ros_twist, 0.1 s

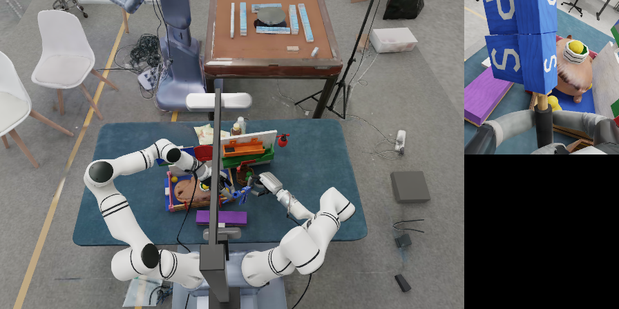R 358 -120 156, -8 88 -48, 89 28 36, 15, tips 3 99 116, -12 115 149, -15 79 83, -30 81 74, -49 81 77. L 252 -33 330, -65 -75 -9, 47 -30 -83, 43, tips 6 88 128, 26 126 147, 27 71 84, 38 80 72, 51 86 60. Camera -151 -24 1290, 52 -2 -85, -4 -100 0

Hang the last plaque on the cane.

right_twist: {linear: {x: 0.000, y: 0.000, z: 0.000}, angular: {x: 0.00, y: 0.00, z: 0.00}}
right_gripper: {position: 0.000}
right_thumb: {thumb_x: 0.000, thumb_y: 0.000, thumb_z: 0.000}
right_index: {index_x: 0.000, index_y: 0.000, index_z: 0.000}
right_middle: {middle_x: 0.000, middle_y: 0.000, middle_z: 0.000}
right_ring: {ring_x: 0.000, ring_y: 0.000, ring_z: 0.000}
right_little: {little_x: 0.000, little_y: 0.000, little_z: 0.000}
left_twist: {linear: {x: 0.014, y: -0.007, z: -0.025}, angular: {x: 0.00, y: 0.00, z: 0.00}}
left_gripper: {position: 0.000}
left_thumb: {thumb_x: 0.000, thumb_y: 0.000, thumb_z: 0.000}
left_index: {index_x: 0.000, index_y: 0.000, index_z: 0.000}
left_middle: {middle_x: 0.000, middle_y: 0.000, middle_z: 0.000}
left_ring: {ring_x: 0.000, ring_y: 0.000, ring_z: 0.000}
left_little: {little_x: 0.000, little_y: 0.000, little_z: 0.000}
